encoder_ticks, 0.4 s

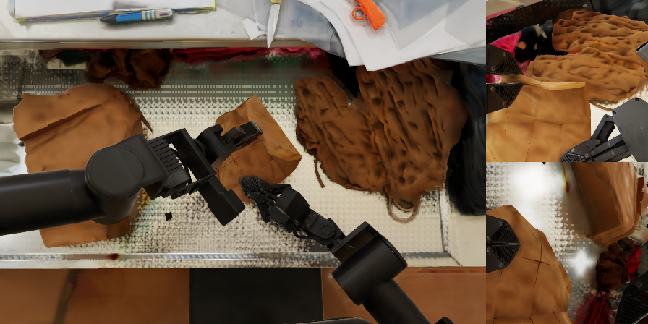R joints 12 -24 32 -129 -1 40 18, 340 44 45, 51 68 -52, 80 -60 0, 0. L joints 65 126 47 -133 0 20 -14, 429 29 183, 43 -60 -68, -39 55 -74, 9. Camera 222 52 962, 18 0 -98, 0 -100 0
2180,1771,2415,583,2033,2504,2253,0,2791,3479,2586,532,2048,2270,1889,9

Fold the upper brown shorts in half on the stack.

2180,1771,2415,583,2033,2503,2253,0,2776,3458,2567,520,2039,2260,1860,0
